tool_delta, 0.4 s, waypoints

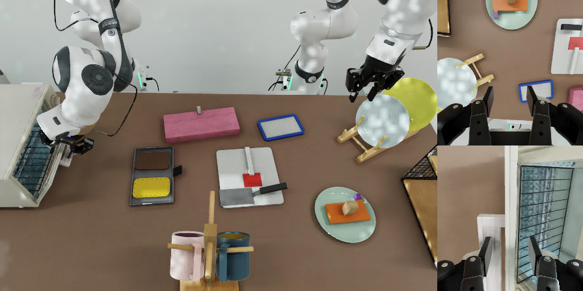R -441 735 510, -54 84 -1, -84 -54 -2, 44. L 403 575 594, 0 100 0, -100 0 -10, 50. Camera 894, 2 81 59, 100 -3 0

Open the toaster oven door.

R530493484497501501501 L500500500500500500501
